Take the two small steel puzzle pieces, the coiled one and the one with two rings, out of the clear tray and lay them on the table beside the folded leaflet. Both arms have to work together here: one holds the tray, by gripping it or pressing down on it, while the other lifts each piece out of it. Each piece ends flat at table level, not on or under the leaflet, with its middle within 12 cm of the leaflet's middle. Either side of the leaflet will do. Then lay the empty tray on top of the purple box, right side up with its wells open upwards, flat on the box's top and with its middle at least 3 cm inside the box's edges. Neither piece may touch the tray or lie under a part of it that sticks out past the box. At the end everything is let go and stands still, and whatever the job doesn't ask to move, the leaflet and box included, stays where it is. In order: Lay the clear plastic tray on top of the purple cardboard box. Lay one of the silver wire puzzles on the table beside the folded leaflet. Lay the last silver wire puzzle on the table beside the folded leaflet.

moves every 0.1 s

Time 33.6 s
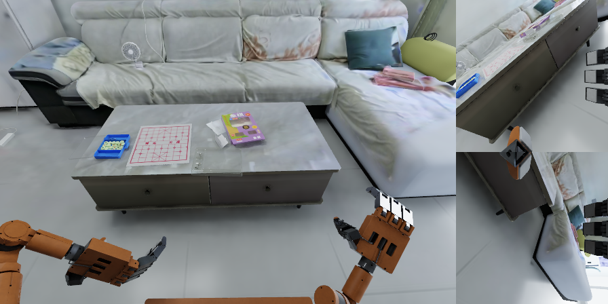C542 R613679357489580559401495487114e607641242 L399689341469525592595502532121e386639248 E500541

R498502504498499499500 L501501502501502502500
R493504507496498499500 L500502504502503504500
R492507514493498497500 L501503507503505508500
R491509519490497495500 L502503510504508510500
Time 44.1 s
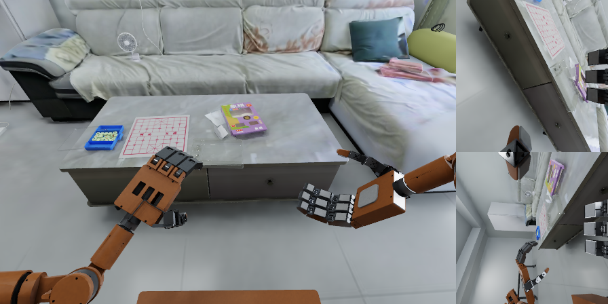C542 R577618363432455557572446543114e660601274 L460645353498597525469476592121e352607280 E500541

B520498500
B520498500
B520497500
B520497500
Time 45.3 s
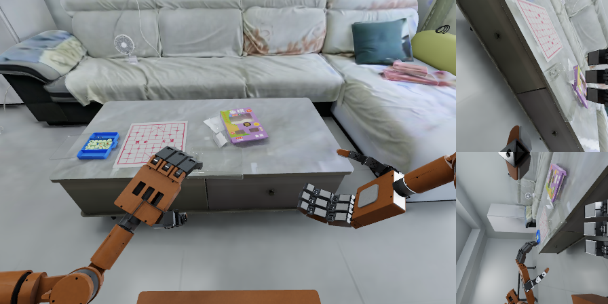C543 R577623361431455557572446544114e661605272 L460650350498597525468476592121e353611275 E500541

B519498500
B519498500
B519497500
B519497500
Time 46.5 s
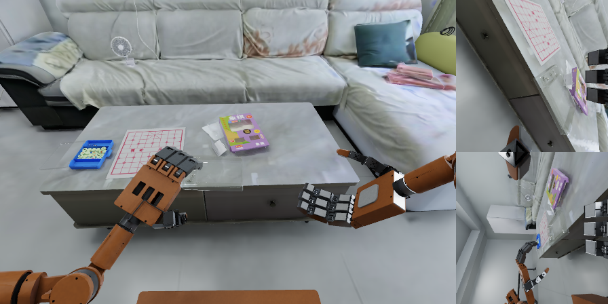C542 R578617363432455558572446543114e661600273 L461644353498597525470476592121e353605280 E500541

B520497500
B520497500
B520497500
B520498500
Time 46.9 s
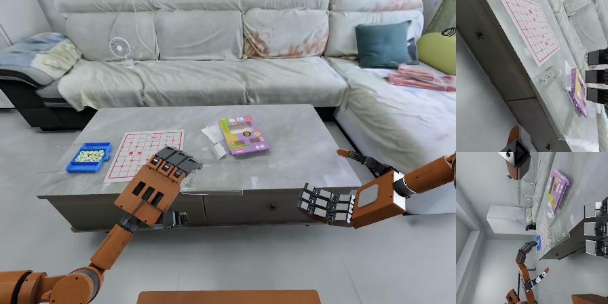C542 R577616361431455557572446544114e661599273 L460644350498597525468476592121e353605275 E500541

B519498500
B519498500
B519498500
B519498500
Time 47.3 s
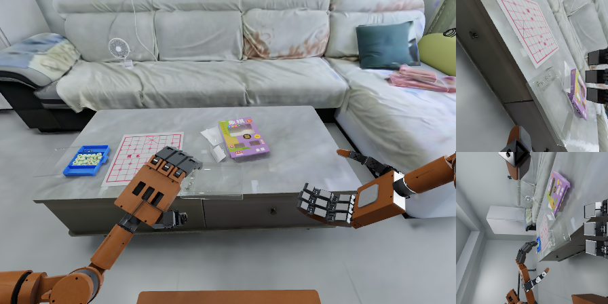C541 R578616367432455557572446543114e662599278 L461643357498597525469476592121e354605283 E500541

B520498500
B520498500
B520498500
B520497500
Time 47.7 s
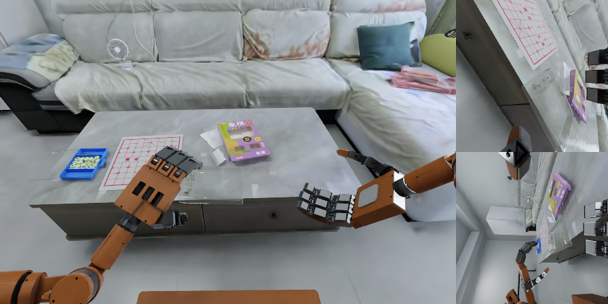C542 R578622365432455557572446543114e662605276 L461649355498597525469476592121e354610280 E500541

B519497500
B519497500
B519498500
B519498500
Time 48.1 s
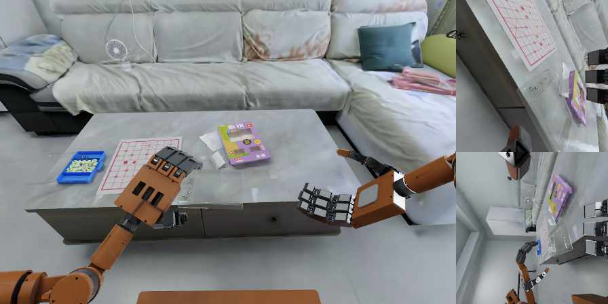C542 R578619364432455557572446543114e662601275 L461646354498597525469476592121e354607281 E500541

B519498500
B520498500
B520498500
B520498500
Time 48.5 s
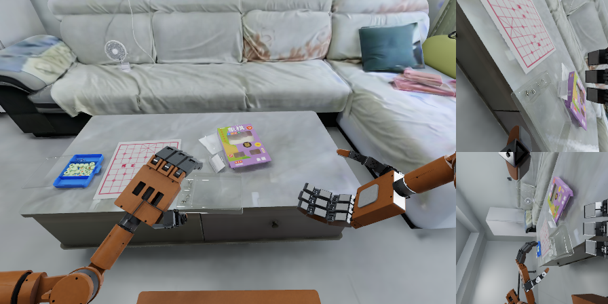C543 R578620363431455557572446543114e662603275 L461648353498597525469476592121e354609278 E500541

B520498500
B519498500
B519497500
B519497500
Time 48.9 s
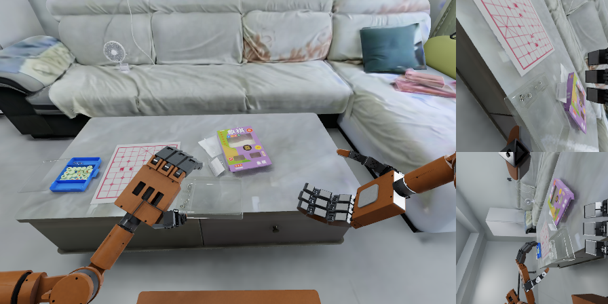C542 R575621362431455556572446544114e660604274 L458649351498597525468476592121e352610276 E500541

B519497500
B520498500
B520498500
B520498500
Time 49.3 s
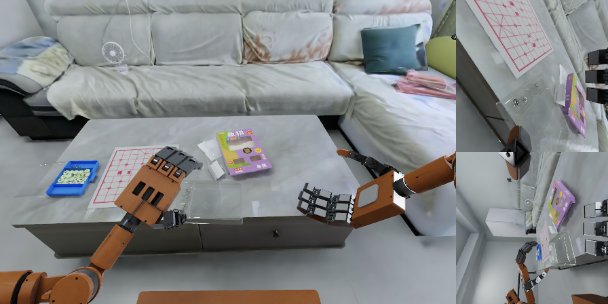C542 R575616360431455557572446544114e659599271 L458644349498597525468476592121e351605274 E500541

B520498500
B519498500
B519498500
B519498500
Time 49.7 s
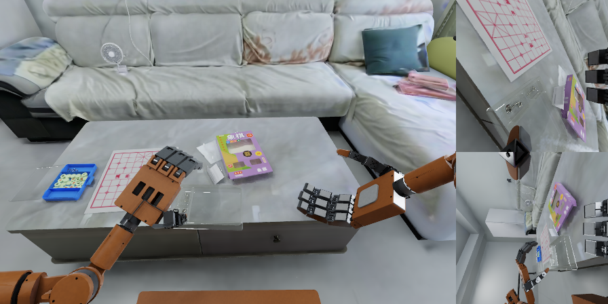C542 R576617364432455557572446543114e660600275 L459645354498597525469476592121e352606281 E500541

B519498500
B519497500
B520497500
B520497500
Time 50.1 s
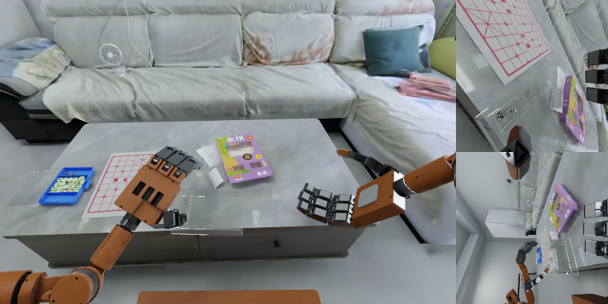C542 R577619367431455557572446544114e661602278 L460646356498597525468476592121e353607281 E500541

B520498500
B520498500
B519498500
B519498500
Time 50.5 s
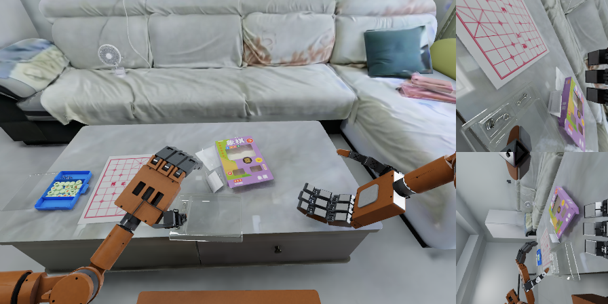C542 R578616365431455557572446544114e662599276 L461643353498597525468476592121e354605279 E500541

B514498500
B509498500
B505499500
hold
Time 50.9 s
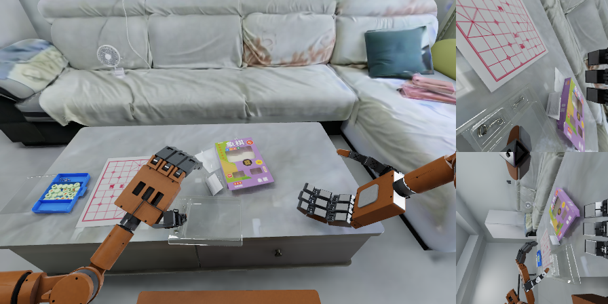C542 R576619363432455558573446542114e659602273 L459647354498597525470476592121e351608282 E500541

hold
hold
hold
L505501496500501500460
L511502493500501500460
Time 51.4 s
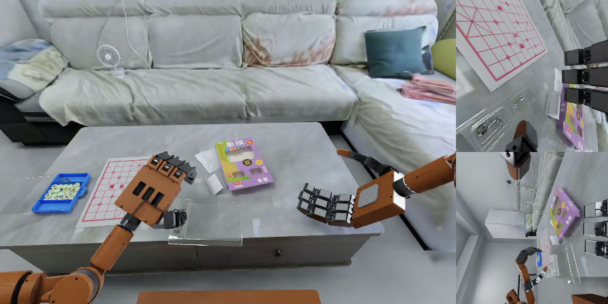C542 R576619363432455558573446542114e659602273 L460647353498597525471476592080e352609282 E500541

L520503487500501500464
L527502483500502500460
L535503477500503500500
L540503474500503500500
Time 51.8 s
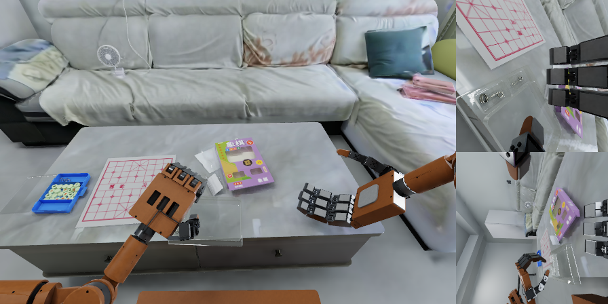C542 R576619363432455558573446542114e659602273 L473648345498597526473475593042e360615282 E500541

L543503472500504500500
L542503472500504500500
L541504473500503499500
L540506474500503499500
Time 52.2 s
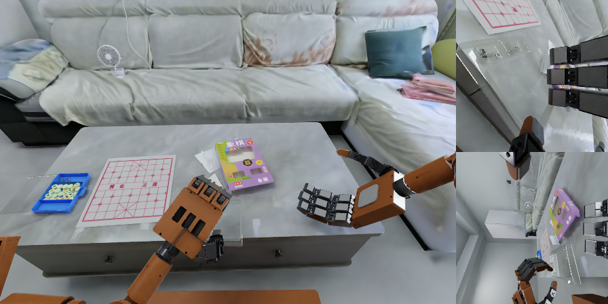C542 R576619363432455558573446542114e659602273 L490649334500597526478475594043e372622280 E500541

L531509479e526511498
L523511485499502500500e521508499
L511513493
L503514498
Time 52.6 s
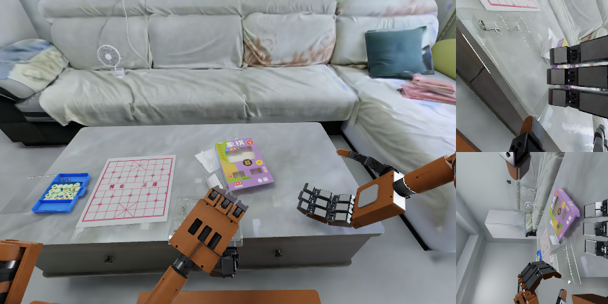C542 R576619363432454558573446542114e659602273 L498654328501597525481476595043e380626279 E500541

L500509500
L500503500
hold
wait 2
L500502500
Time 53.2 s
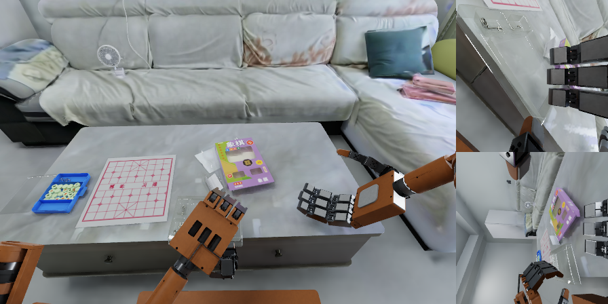C542 R576619363432454558573446542114e659602273 L498656329500597525481475595043e380626278 E500541

L500503500
L500506500
L501509500
L501511500
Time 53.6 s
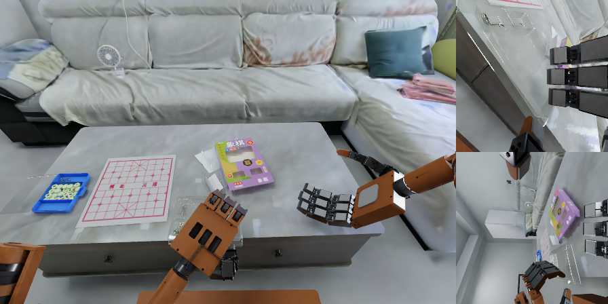C542 R576619363432454558573446542114e659602273 L498659329500597525481475595043e381626278 E500541

L501512500
L500511500
L500509500
L501507500
